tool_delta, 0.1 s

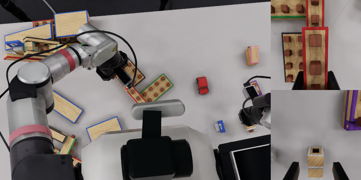R 431 1168 83, 0 100 0, 96 0 29, 54. L -73 1151 249, 17 97 -19, -76 1 -65, 31. Camera 1224, 0 99 15, 100 0 0

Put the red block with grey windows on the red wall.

R500500500500500500501 L499500504500500500469
